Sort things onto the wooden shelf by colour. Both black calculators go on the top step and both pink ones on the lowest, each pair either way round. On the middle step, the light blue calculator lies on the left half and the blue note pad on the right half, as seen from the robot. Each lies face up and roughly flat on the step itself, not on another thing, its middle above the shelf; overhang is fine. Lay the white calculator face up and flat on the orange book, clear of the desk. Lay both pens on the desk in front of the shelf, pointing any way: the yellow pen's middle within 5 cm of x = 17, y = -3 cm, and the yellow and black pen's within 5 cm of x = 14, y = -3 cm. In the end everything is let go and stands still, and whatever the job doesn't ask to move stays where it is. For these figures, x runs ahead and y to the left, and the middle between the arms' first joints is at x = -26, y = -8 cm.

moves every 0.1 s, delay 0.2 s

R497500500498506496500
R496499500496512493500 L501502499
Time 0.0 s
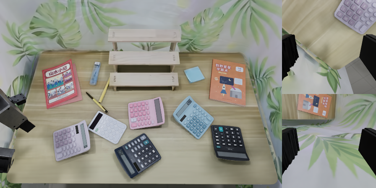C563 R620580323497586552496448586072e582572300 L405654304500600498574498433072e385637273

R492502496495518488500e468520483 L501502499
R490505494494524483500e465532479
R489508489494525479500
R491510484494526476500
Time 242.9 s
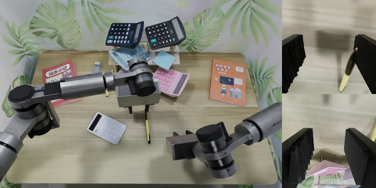C563 R536674297494588546401500487036e599603300 L498686326500600500599500511055e432607299

L501502500
L501501500
L501501501
L501502500
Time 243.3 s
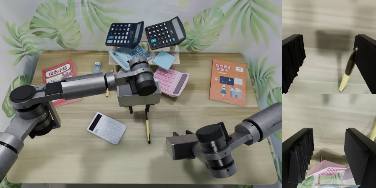C563 R536674297494588546401500487036e599603300 L499686326500600500600500509055e433607298

L502502500
L502501500
L501501500
L501502500
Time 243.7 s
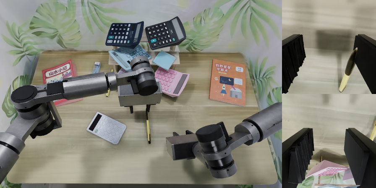C563 R536674297494588546401500487036e599603300 L499686326500600500600500508055e434607298

L502501501
L502501501
L501502500
L501501500
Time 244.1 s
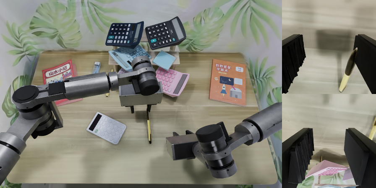C563 R536674297494588546401500487036e599603300 L500686326500600500600500508055e435607298

L501501500
L502502500
L502501501
L501501501
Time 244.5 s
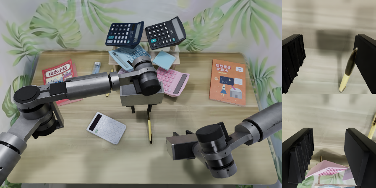C563 R536674297494588546401500487036e599603300 L501686326500600500600500508055e436606298

L501502500
L502502500
L502501500
hold
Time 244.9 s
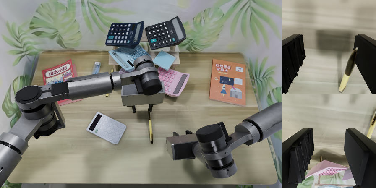C563 R536674297494588546401500487036e599603300 L502686326500600500600500508055e437606298

L501501500
L502502500
L502502500
L501501501
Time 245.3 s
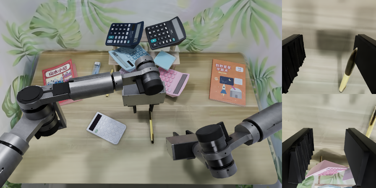C563 R536674297494588546401500487036e599603300 L502686327500600500600500508055e438606298

L501501501
L502502500
L502502500
L501501500
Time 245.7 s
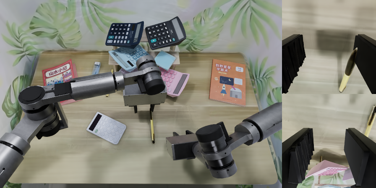C563 R536674297494588546401500487036e599603300 L503686327500600500600500508055e439606297

L501501500
L501501501
L502501501
L502502500
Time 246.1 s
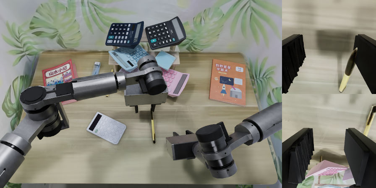C563 R536674297494588546401500487036e599603300 L504686327500600500600500508055e440606297

hold
hold
hold
hold
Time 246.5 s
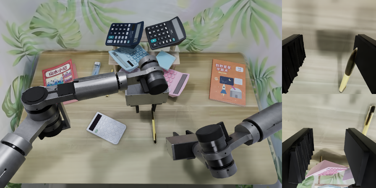C563 R536674297494588546401500487036e599603300 L505686327500600500600500508055e440606297

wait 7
L499502500
R494500501 L498498500499498500500
R488500502 L498494500
R487500502499500500500 L498493501
R490500502 L499494500
R490500503 L499496499499500499500
R488501503499500500500 L498496498498499499500
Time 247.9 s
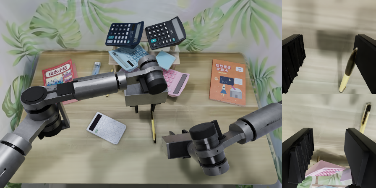C563 R533674297495589546401501487036e597603299 L504686327499600500599501510055e440606297

R487501503 L497495498498499500500
R487500503 L497495498498500500500
R487500503e490494498 L498495498498499500500
R487501503499501500500e490494498 L497495499498499499500
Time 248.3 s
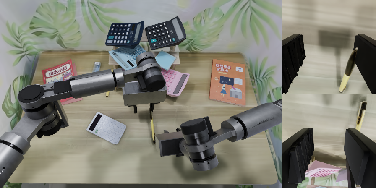C563 R527674299495589545401501487036e593603298 L503684326500600497599500512055e439605298

R487500503 L497495499498500499500
R487501504 L497497499
R488502505 L498499498499500500500
R488502505 L499499498498500500500
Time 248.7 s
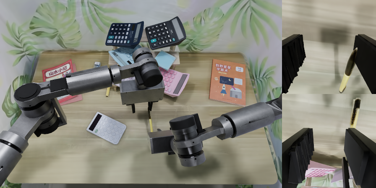C563 R522675300495590544401501488036e589602297 L501682325501600494599500513055e437604298

R487502505499500500500 L498499499
R488502505 L498499499499499500500
R488502505 L497499499
R489502504 L498499499
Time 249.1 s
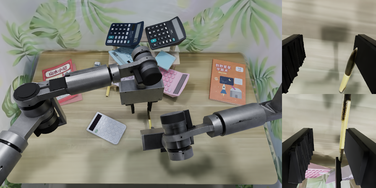C563 R516676302495590543401500488036e585602295 L500682325501600492599500513055e437604299

R491503503
R491504502
R491504502
R492504501
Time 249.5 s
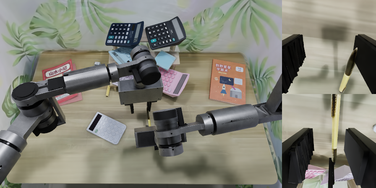C563 R512677304495590543401500488036e582602294 L500681324501600492599500513055e436604299

R496502500
R499503501
R499505503
R500506503
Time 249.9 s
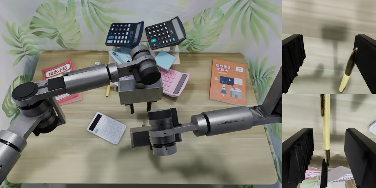C563 R509678305495590543401500488036e580603292 L500681324501600492599500513055e436604299

R500506502
R500505502
R500503502
R500503501
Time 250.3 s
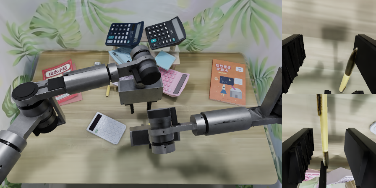C563 R508680306495590543401500488036e580604292 L500681324501600492599500513055e436604299

R500503501
R500504502
R501503502
R501503501
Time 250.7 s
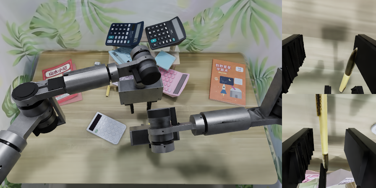C563 R508681306495590543401500488036e580604292 L500681324501600492599500513055e436604299

R500503501
R500502501
R500502501
R500502501
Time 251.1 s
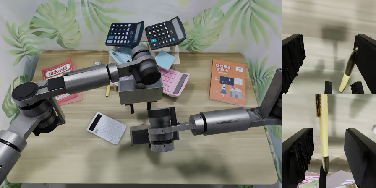C563 R508682307495590543401500488036e580605291 L500681324501600492599500513055e436604299

R500502501
R500502501
R500502501
R500502501
